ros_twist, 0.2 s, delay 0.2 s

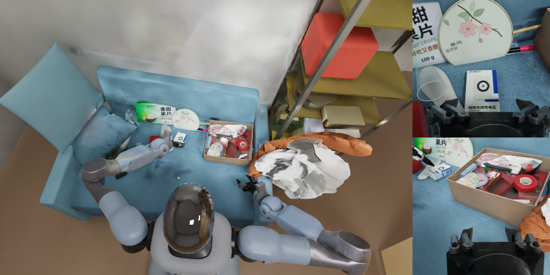R 396 -235 162, 69 37 -62, 47 -88 0, 60. L 643 184 95, 60 -18 -78, -30 -95 -1, 101. Camera -105 -42 1425, 51 2 -86, 8 -100 2

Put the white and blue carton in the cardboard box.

right_twist: {linear: {x: 0.000, y: 0.000, z: 0.000}, angular: {x: 0.00, y: 0.00, z: 0.00}}
right_gripper: {position: 0.060}
left_twist: {linear: {x: 0.009, y: 0.014, z: -0.031}, angular: {x: 0.00, y: 0.00, z: 0.04}}
left_gripper: {position: 0.101}
